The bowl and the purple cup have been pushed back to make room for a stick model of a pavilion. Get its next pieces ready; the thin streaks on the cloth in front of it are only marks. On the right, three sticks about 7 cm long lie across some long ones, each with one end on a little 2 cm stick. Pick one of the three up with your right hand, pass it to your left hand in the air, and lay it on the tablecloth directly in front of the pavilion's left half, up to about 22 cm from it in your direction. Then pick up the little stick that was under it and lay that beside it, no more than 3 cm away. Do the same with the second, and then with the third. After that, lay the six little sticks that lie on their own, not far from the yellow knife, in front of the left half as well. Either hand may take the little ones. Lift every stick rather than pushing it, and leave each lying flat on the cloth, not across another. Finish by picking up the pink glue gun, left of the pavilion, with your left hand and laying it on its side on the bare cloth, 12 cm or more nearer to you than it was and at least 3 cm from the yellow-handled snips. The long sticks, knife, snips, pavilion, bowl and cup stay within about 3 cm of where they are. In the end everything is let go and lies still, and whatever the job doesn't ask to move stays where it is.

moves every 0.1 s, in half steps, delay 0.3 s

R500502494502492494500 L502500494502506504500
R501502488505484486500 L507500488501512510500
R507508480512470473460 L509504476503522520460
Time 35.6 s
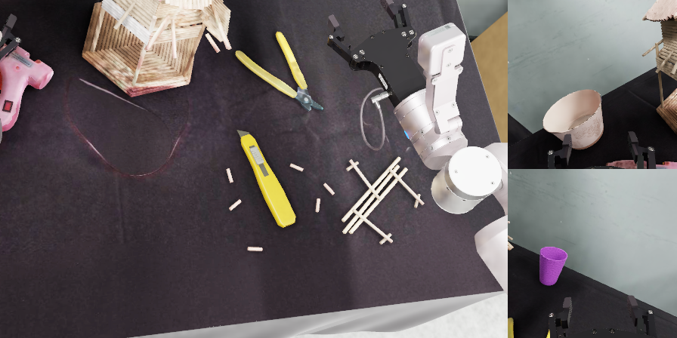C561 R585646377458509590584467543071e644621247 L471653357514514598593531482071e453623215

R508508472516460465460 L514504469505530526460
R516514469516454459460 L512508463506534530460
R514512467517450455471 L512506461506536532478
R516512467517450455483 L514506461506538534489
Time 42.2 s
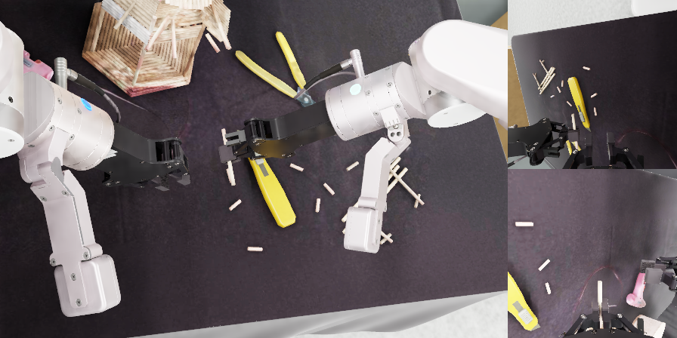C561 R542656322435575489426434485003e641568290 L530651311568572510428569490018e440601239

hold
hold
hold
hold
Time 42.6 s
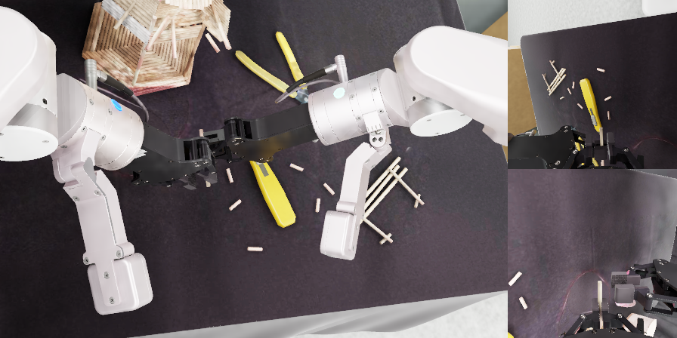C561 R536655321430571490430430490003e641571290 L535650312570571511430571490018e442603241

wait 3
L508510502
L514520505
L518524503
L518522503
L514514503
L508508500
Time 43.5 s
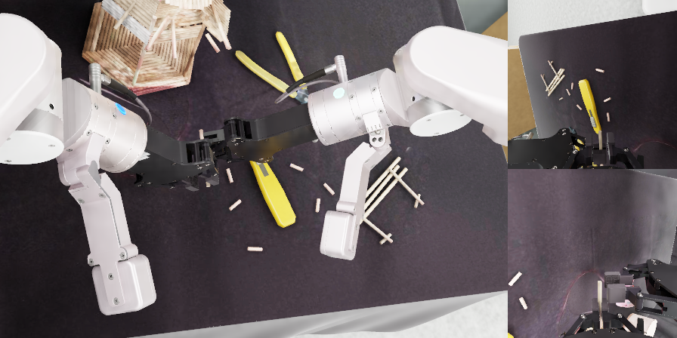C561 R536655321430571490430430490003e641571290 L537652312570571511430571490018e443604241

L504504502500500500495
L504504502500500500495
L502502500500500500494
L500502500500500500495
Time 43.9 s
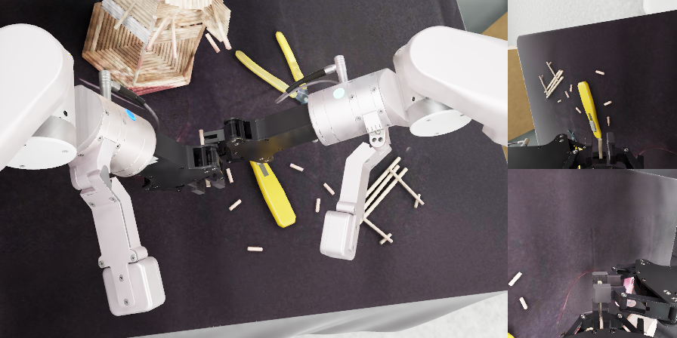C561 R536655321430571490430430490003e641571290 L539654312570570511430571490018e445606242

L500502500498500500495
L500502500498500500495
L500500500500500502495
L500498500500500500495
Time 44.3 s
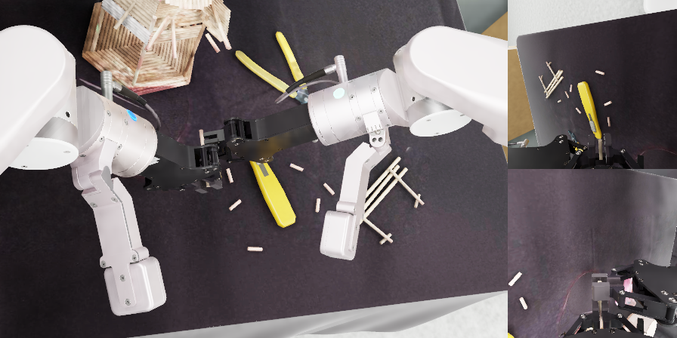C561 R536655321430571490430430490003e641571290 L539655312570570510430571490010e445606242

L500500502
hold
hold
L500500500500500500507
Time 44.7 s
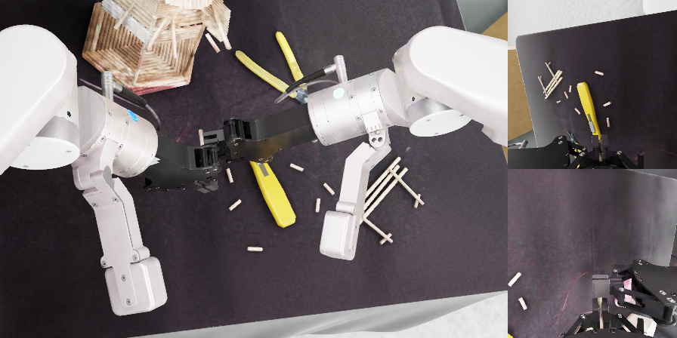C561 R536655321430571490430429490003e641571290 L539655312570571510430571490003e445606243

R500498500500500500514
R502498500500500500509
R508490500500502500506
R516484503
R538484508498510494500 L490506503500500508500
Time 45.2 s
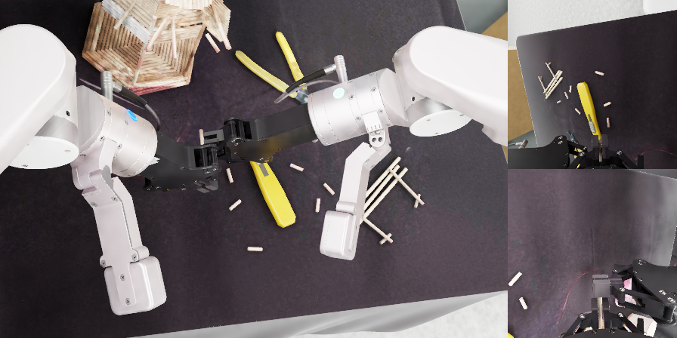C561 R536655321430571490430430490009e641571290 L539655312570571510430571490003e445606243

R557486513495518488500 L480512507499500516500
R581502521489534475500 L461524514496500532500
R597518526486546467500 L445534519493500544500
R605526524484550463500 L437536524493500550500
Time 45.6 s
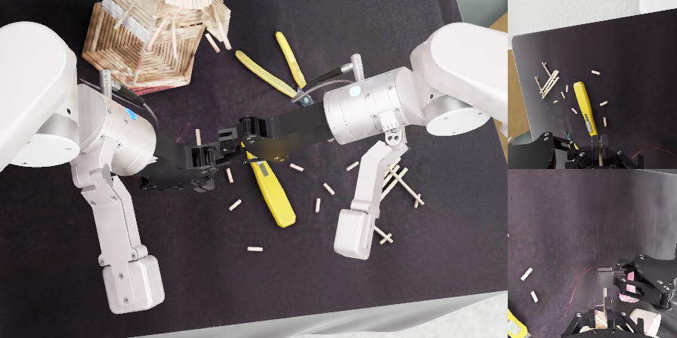C561 R542653322432573492427432494013e645569288 L538656313567573510427568490003e446605244

R605528526484552461500 L433536524493500554500
R605528526484552459500 L433538524493502554500
R605530524484552461500e506504494 L435538524493502554500e532450566
R605530526484552461500e500510500 L445538521493500546500e531450558
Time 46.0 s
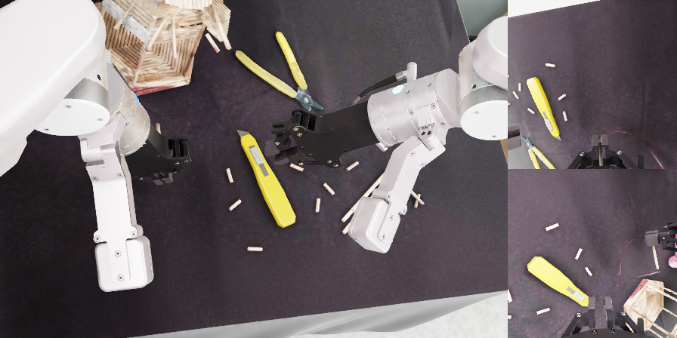C561 R562658327452587503416453527013e651564284 L525663316541591506410541486003e448601251

R605532526484554461500 L449534521496502540500
R587530523488546465500 L471534512497500522500
R575532518488540471500 L490532505499500510500e513482519
R547526511491524481500 L496524500e501474514
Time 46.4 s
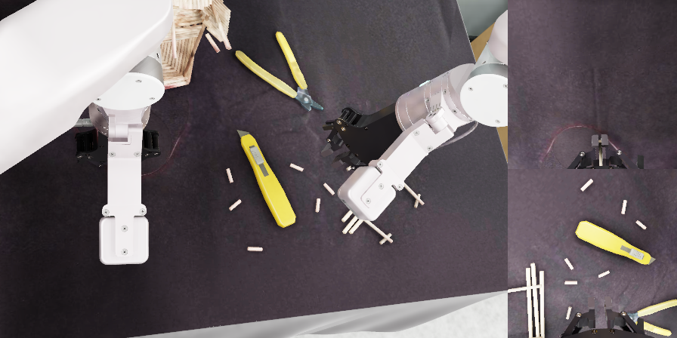C561 R585664332481598505424482562013e651564283 L513671320507600501401507485003e454594262

R524520507496512492500 L494514500
R506510502 L496506502
R502504500 Le500490504
Le500490504
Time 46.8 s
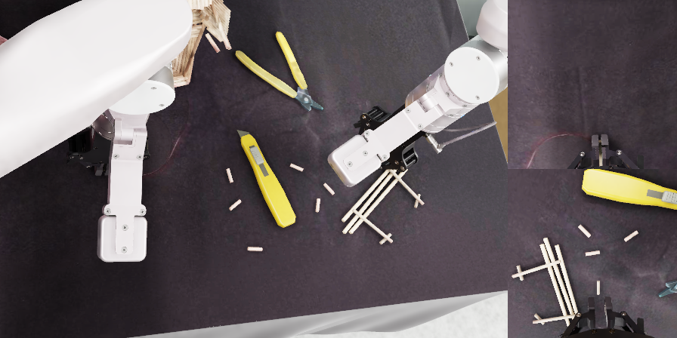C561 R597670336499600500438499579013e648565286 L510677321500600500401500485003e457591266

hold
hold
hold
R494516498 L502500498500500500514
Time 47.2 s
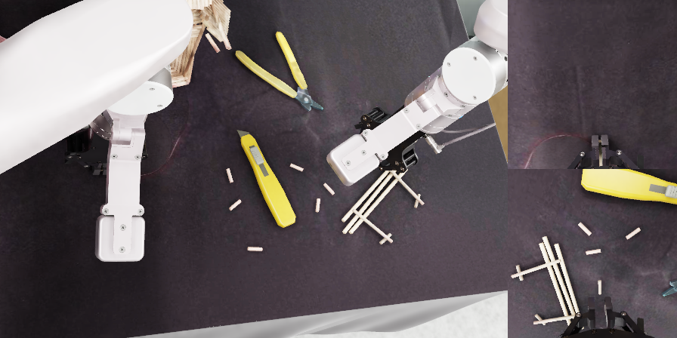C561 R598670336500600500439500579013e647566286 L510677322500600500401500485003e457589266

R490532495 L502498498500500500508
R492536494 L500490498
R498530496 L498482498500500498500e491458512
R500520500 L489464489503500486506e456444491
